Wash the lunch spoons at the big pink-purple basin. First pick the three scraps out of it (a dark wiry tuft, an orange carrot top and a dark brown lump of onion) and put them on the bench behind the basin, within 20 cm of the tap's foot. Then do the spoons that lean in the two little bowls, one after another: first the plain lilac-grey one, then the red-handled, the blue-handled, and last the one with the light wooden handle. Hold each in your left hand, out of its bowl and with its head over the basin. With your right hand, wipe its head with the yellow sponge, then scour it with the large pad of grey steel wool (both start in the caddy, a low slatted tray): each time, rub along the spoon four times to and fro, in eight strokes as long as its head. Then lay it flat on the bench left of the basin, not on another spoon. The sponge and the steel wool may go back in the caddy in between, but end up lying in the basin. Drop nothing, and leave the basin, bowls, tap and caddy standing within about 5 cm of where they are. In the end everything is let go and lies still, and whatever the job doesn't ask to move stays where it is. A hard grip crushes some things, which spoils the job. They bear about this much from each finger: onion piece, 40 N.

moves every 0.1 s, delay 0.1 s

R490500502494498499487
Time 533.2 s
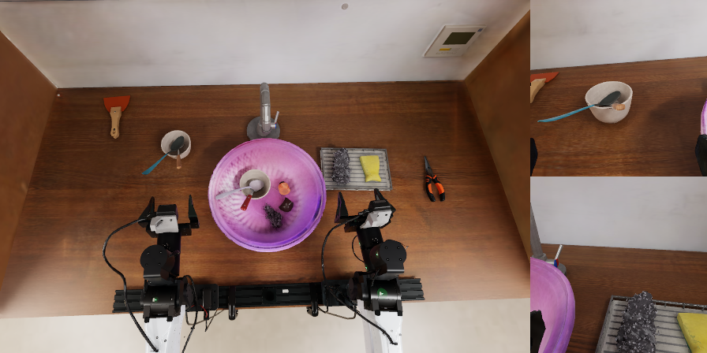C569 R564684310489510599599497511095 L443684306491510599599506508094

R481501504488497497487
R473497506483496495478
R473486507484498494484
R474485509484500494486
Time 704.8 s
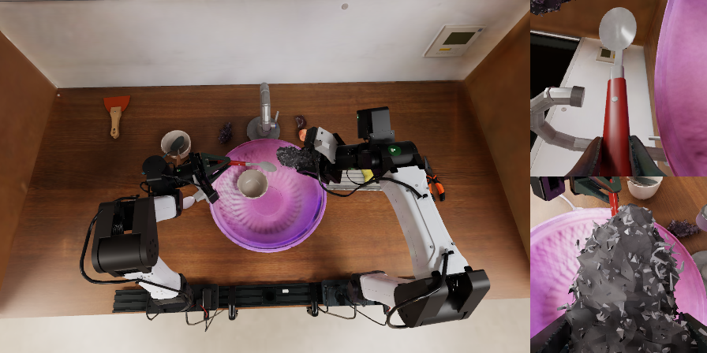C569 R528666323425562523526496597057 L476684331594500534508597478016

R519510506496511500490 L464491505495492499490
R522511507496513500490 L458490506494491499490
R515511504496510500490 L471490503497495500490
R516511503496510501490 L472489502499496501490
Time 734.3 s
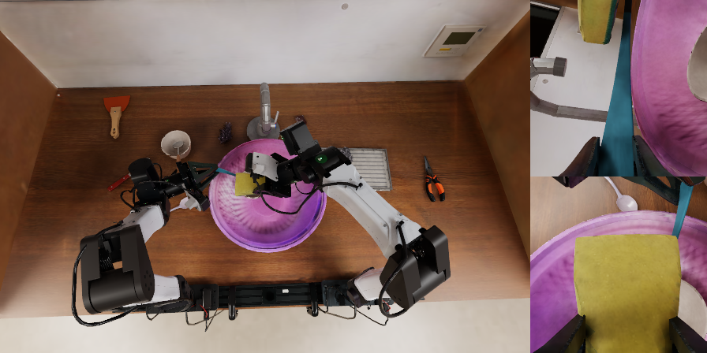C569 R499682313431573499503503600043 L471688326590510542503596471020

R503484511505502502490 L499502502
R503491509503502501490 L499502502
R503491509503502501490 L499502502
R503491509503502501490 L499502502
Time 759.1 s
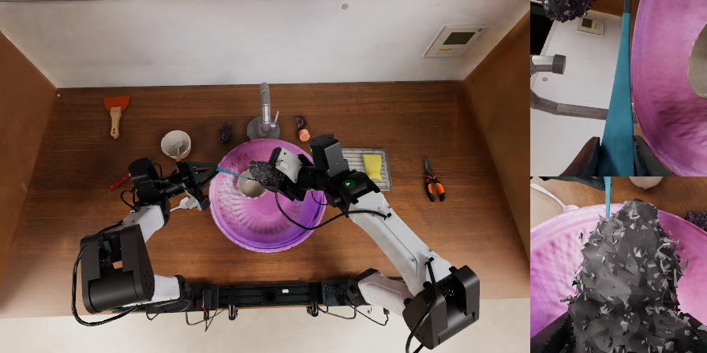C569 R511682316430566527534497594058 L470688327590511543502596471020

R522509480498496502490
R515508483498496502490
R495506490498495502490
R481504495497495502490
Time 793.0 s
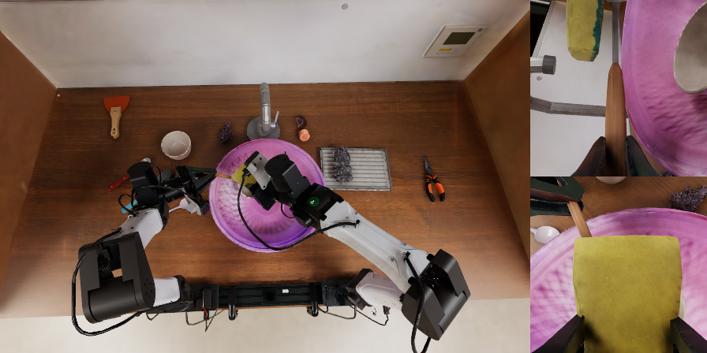C569 R493687317445571544563501578043 L469690324588515545498596472012

R501498504 L503497496500503498490
R510499498 L503497496500503498490
R521500491 L502497496500503498490
R530500486 L502498498
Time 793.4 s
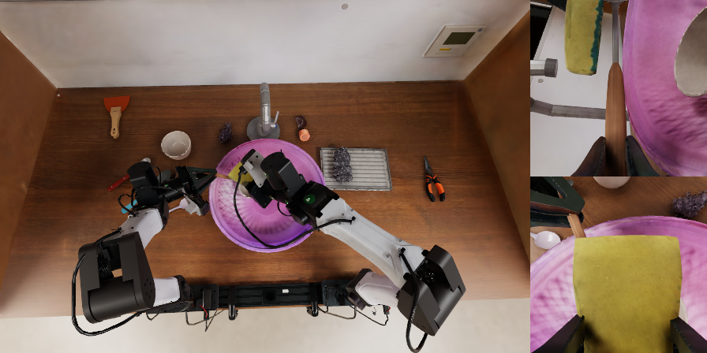C569 R494686316444570545563501578043 L470689323590513542499596473012

R534503484500502497490
R534505485499502496490 L498502504499497502490
R529507491499502496490 L497504506499496503490
R523507495499501496490 L497504506500496503490
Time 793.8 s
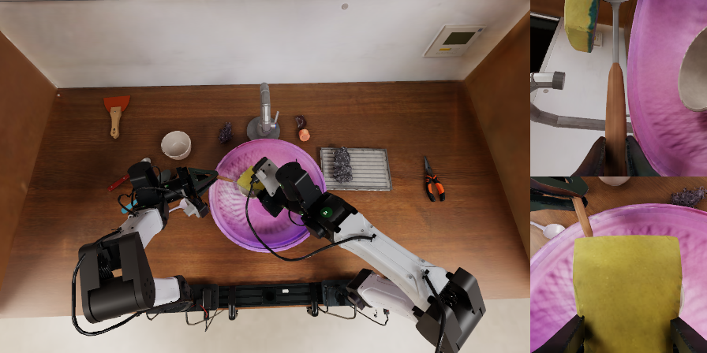C569 R501684310443569545563501577043 L471688322592511539501596472012

R509508502500501496490 L496502507501496503490
R500508508500501495490 L496502507501496503490
R490509514500501495490 L496502506501496503490
R482509520500501495490 L497501505501497502490
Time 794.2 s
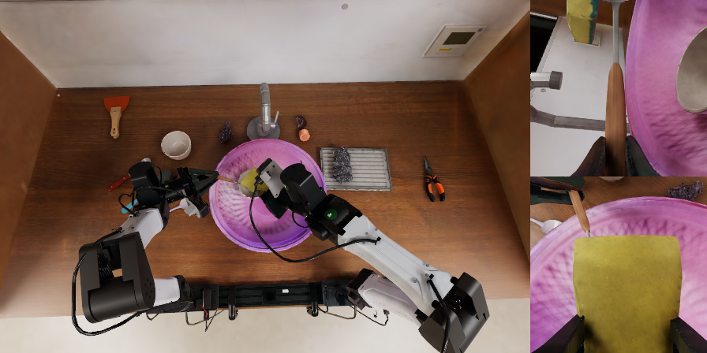C569 R500686313445570546564501576043 L470690323590513542499596471012

R476505520500500497490 L499499502
R474500518 L501497498
R478497512 L503496495501503498490
R485497510 L504497494501504498490
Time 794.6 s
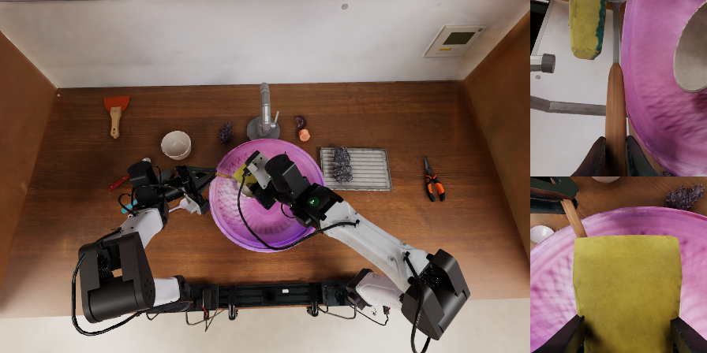C569 R494688317446571545564500577043 L469690325588515545498596472012

R499498503 L504497494500504498490
R509499497 L503497494500504498490
R520499490 L503497494500504498490
R529499484 L503497495501503498490
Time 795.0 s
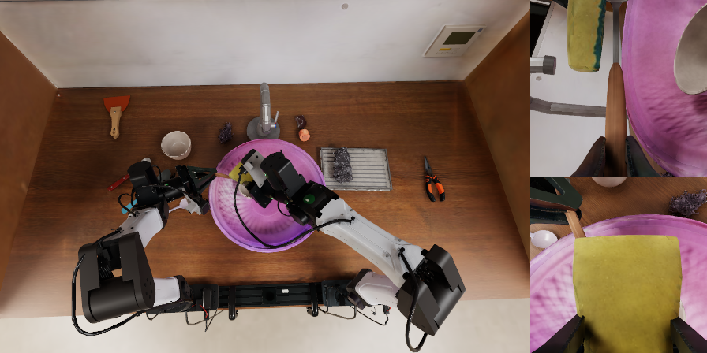C569 R494687316445570545563500578043 L470689324589514543499596472012

R532501483
R533503485499501497490 L499502502
R529506491499502496490 L498505504498496502490
R523507494499501496490 L497505504498496502490
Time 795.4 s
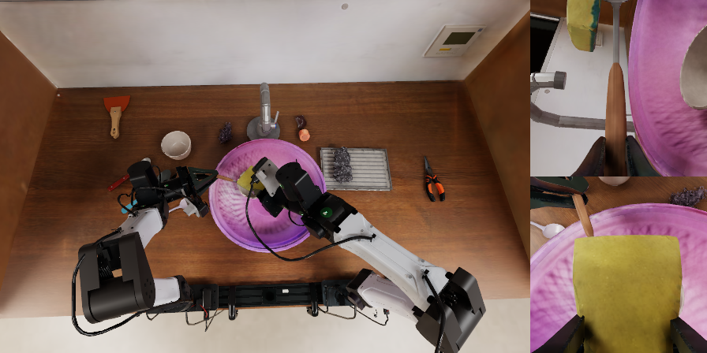C569 R500684311443568546563501578043 L471688322592510539500597474012

R510508501499501495490 L496506505498496502490
R500509507499501495490 L496506505498496502490
R490510514499501495490 L496506505498496502490
R482510519499501495490 L497505504498496501490
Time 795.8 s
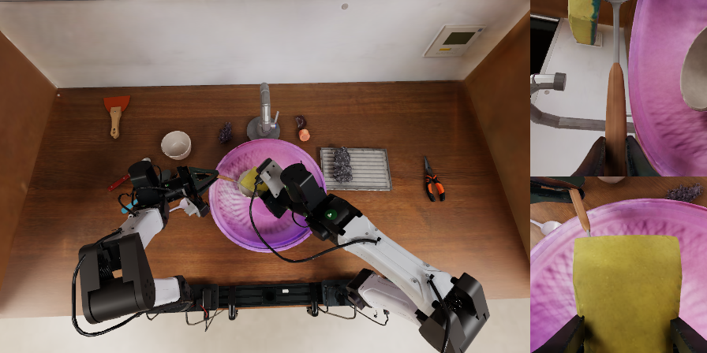C569 R501685312445569546564500577043 L471688323590512541499596473012

R476507519499500497490 L499503501
R474502517 L501501497
R478500511 L504500493498504497490
R484499507 L506499492499505497490
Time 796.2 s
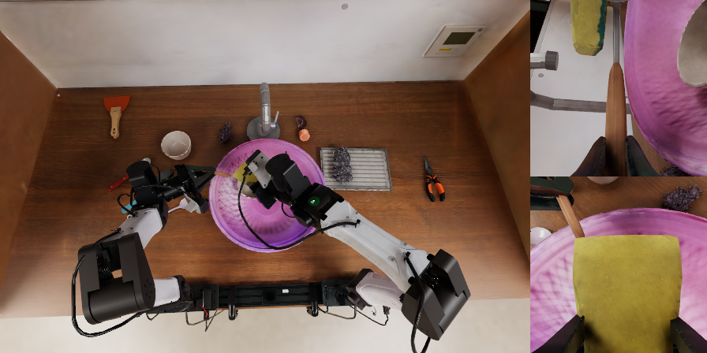C569 R494687318446571546564499577043 L469689325587515547498596473012

R498500501 L506499492499505497490
R508500495 L505499493500505498490
R519500489 L505499493500505498490
R528500483 L505499494500504498490
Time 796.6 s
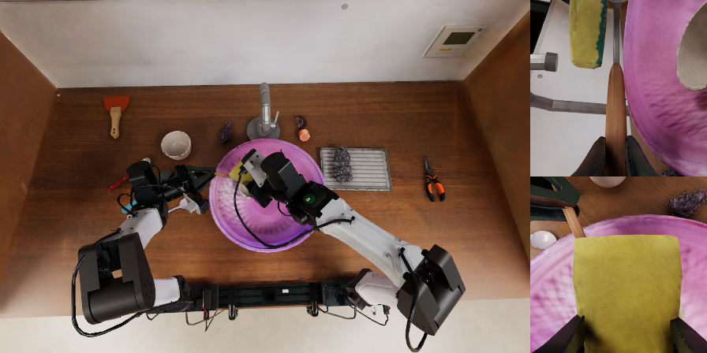C569 R494686316445570545563500577043 L469689324589514544499596471012

R532502483 L502500498
R534505485500501496490 L499502502
R529507491499502495490 L496504505500496502490
R523508494499501495490 L496504505500496503490
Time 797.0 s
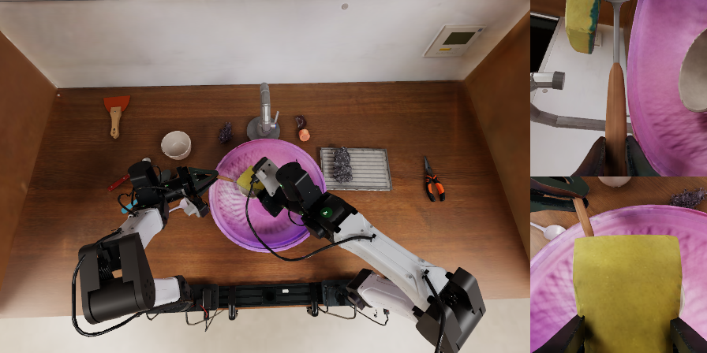C569 R500684311443568545563501578043 L471688322592511539501596473012

R510509502499501496490 L496505506500496503490
R501509508500501495490 L496505506500496503490
R491510514499501495490 L496504506500496503490
R482510520499501495490 L496503506500496502490
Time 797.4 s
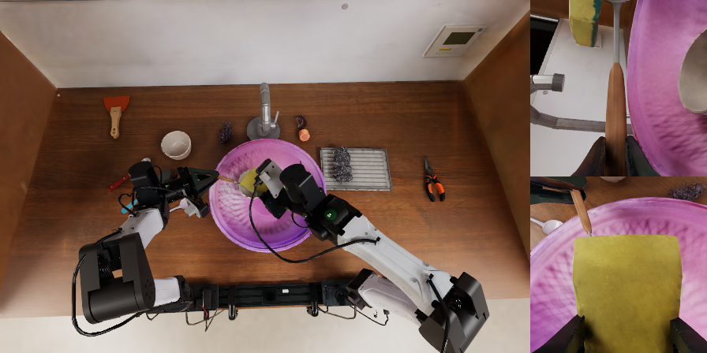C569 R500686312444570546564501577043 L471689323591512541499596473012

R477505521500500497490 L498501502
R475500519 L500498499
R478497512 L503497495499503497490
R485496510 L504496494499504497490
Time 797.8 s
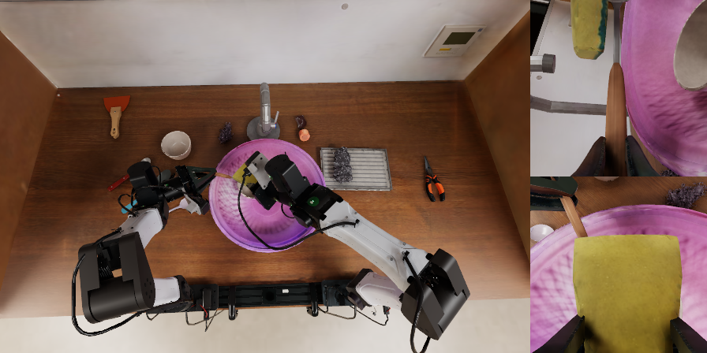C569 R494688317446571544563500577043 L469690325588515546498596473012

R494492507 L504496494500504497490
R499489505 L504496494500504497490
R508474502 L503497495500503498490
R517460499 L502498497
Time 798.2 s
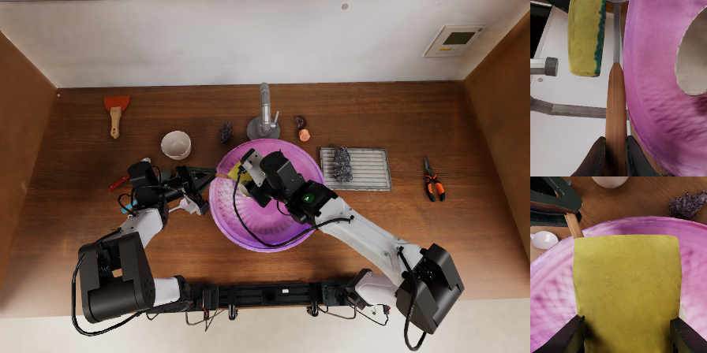C569 R493687317446572543563500578043 L470689324589513543499596472012

R514462501 L501499499
R508467506505502503490 L499502502
R504475509505502503490 L498504505501496503490
R504479509505502502490 L497504505501496503490
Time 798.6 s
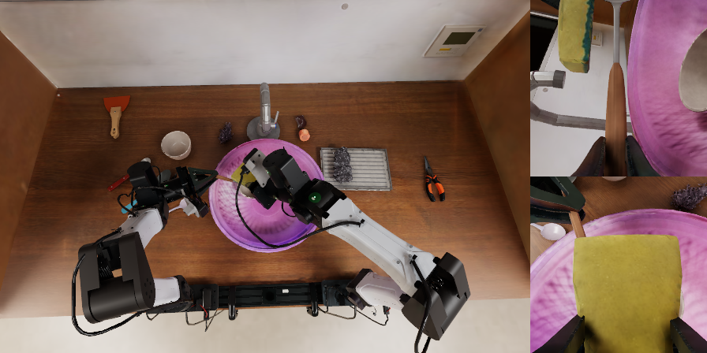C569 R495683315447574541563501578043 L471688322591510539501596472012

R504479509505502502490 L498505505500496503490
R504478509505501502490 L498505504500497503490
R504481508504501502490 L499503503500498502490
R502486505504501501490 L500502501
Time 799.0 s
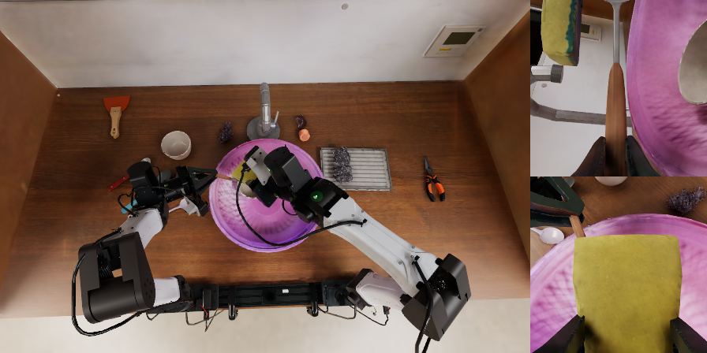C569 R496679316446572544564501577043 L470689323590512542500596472012

R501494502
hold
hold
hold
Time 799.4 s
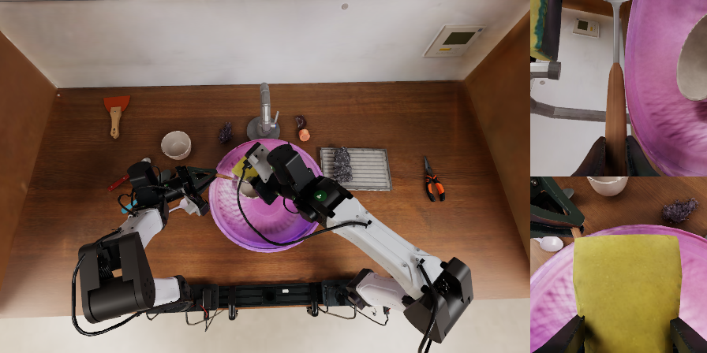C569 R496677317446571544563500577043 L470689323590513543499596472012

R509501501499495496490 L495500501500495500490
R519501501499490492490 L489500504500489500490
R528500503499484489490 L481499507499482499490
R528499500499479489490 L476498510496477498490
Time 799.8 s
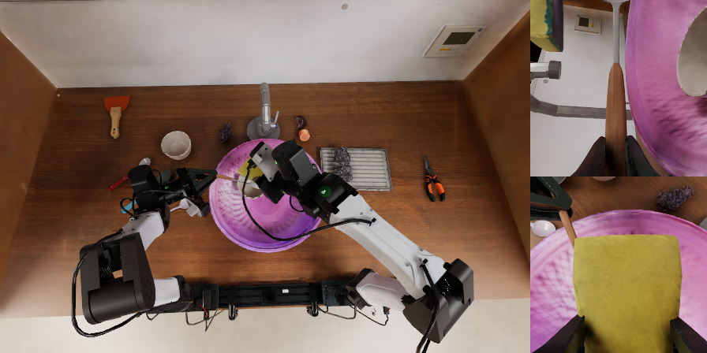C569 R504678317451578540560497580043 L469689323587512548499597478012

R527499499499475489490 L472499511494474496490
R525502499498473489490 L471500512494474496490
R521510500497472488490 L476500511494480496490
R517518501497472488490 L482500509495487497490
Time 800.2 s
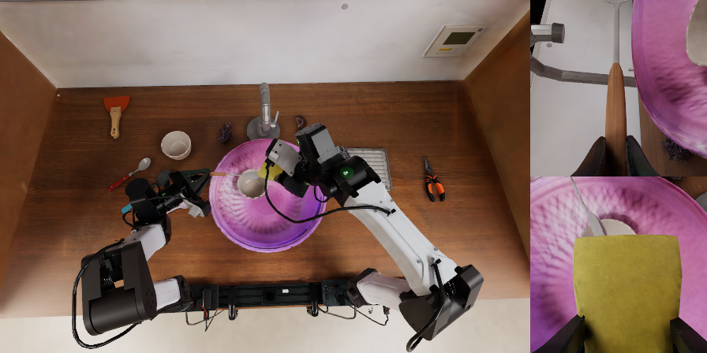C569 R518677317458587526539492592043 L464690325574513566506596474012

R512528500497472488490 L487497507498492498490
R509534500496473488490 L490496505499494498490
R507539500496473487490 L491496504500496498490
R506542500495474487490 L492496503500496499490
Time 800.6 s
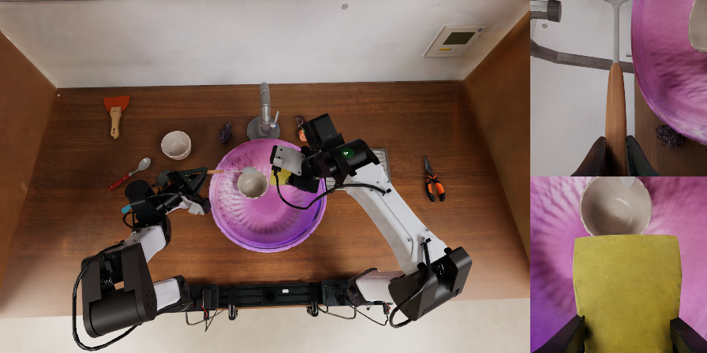C569 R522684318465593514516491598043 L462690326572513568507596474012

R508543501495475486490 L494498502
R510544501496476485490 L497498501
R511543501496477485490
R510542501496478485490
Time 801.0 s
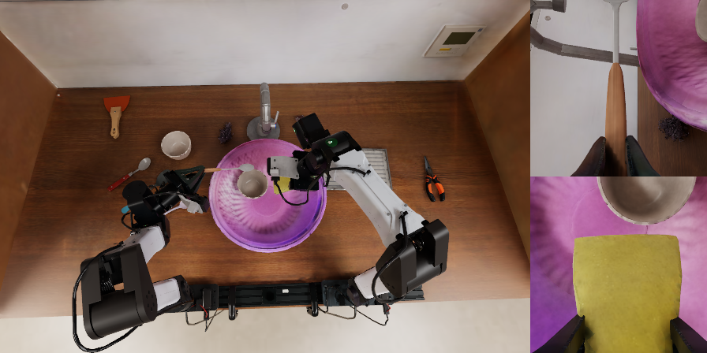C569 R525694319476597504492494599043 L461689327570513570509596474012

R508543500497485489490
R506545499497491493490
R505549496497495496490
R505556490494497496490
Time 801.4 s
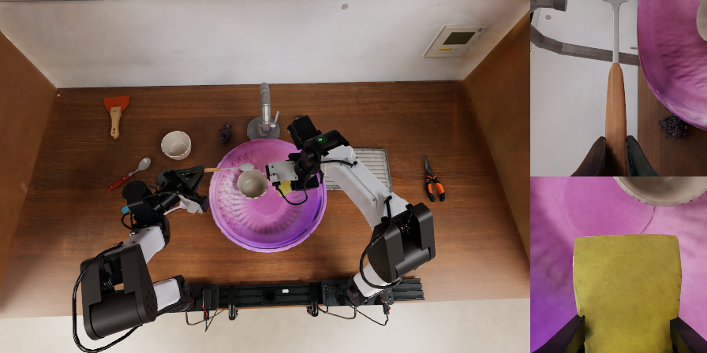C569 R527703322482598504480492598043 L461689327570513570509596474012

R505558487492498495490
R505557486492499496490
R505543487493499496490
R506530485493500497490
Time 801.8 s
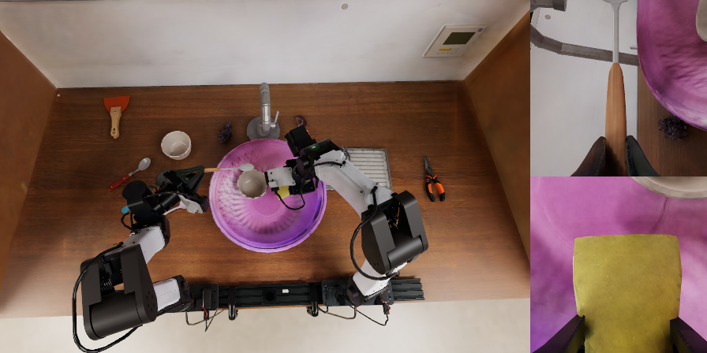C569 R527716322483599502478494597043 L461689327570513570509596474012

R505521487494500497490
R504519488495500498490
R504518488495500498490
R504518487494500498490
